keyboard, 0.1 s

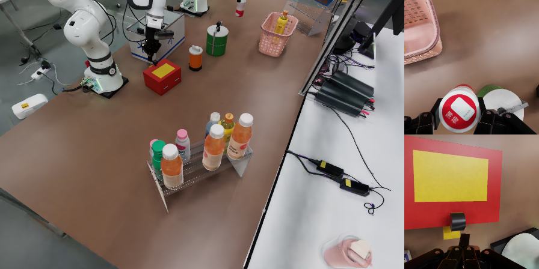R -245 741 1041, -20 95 -26, -58 -32 -75, 0. L 258 554 1379, 18 97 -15, -67 1 -74, 51. Camera 877, 4 81 59, 100 -5 0

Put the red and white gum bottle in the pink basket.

L> d12 f1 w1 q1 x40
